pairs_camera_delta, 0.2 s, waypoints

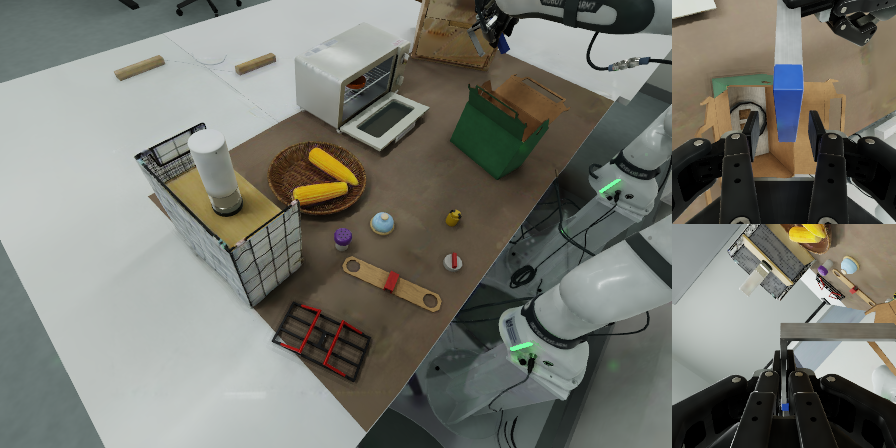R 388 -544 878, -65 70 -31, 60 72 36, 5. L 422 -478 820, 26 21 94, 78 -62 -8, 42. Camera 716, 6 -57 -82

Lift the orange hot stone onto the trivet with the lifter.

R: position x=+0 y=+0 z=+0 rotation rx=+0.1 ry=-0.6 rz=-0.2 grip=-5 | L: position x=+5 y=+0 z=+14 rotation rx=+0.0 ry=+0.2 rz=+0.4 grip=+1
